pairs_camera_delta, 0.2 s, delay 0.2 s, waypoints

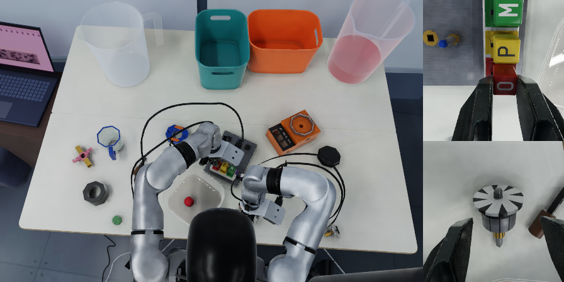R 115 214 943, 8 52 85, -42 79 -44, 55. L 16 61 973, 14 48 87, -45 81 -37, 17. Camera 990, 1 -41 -91

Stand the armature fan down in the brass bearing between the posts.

R: position x=+1 y=+4 z=+15 rotation rx=+1.1 ry=-0.1 rz=-0.8 grip=+2 | L: position x=+0 y=+0 z=-1 rotation rx=+0.3 ry=-0.1 rz=+0.6 grip=-17
